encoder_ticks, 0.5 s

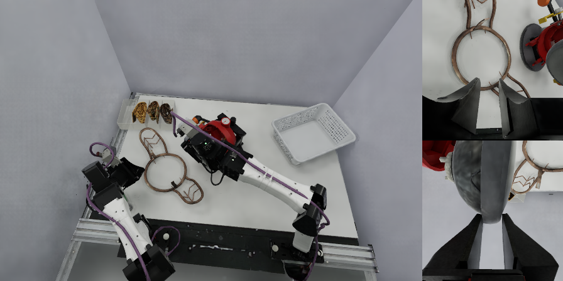R joints 64 107 107 -34 23 -7, 287 123 279, 68 51 -52, -72 62 -32, 25. L joints 44 41 34 -38 42 -10, 216 353 167, 84 -11 -52, 26 -77 58, 27. Camera -130 46 985, 53 3 -84, 9 -100 2
2778,3260,3263,1658,2308,1964,25,2550,2513,2437,1615,2527,1940,27

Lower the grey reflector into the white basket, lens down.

2798,3127,3314,1492,2392,1984,0,2550,2513,2437,1615,2527,1940,28
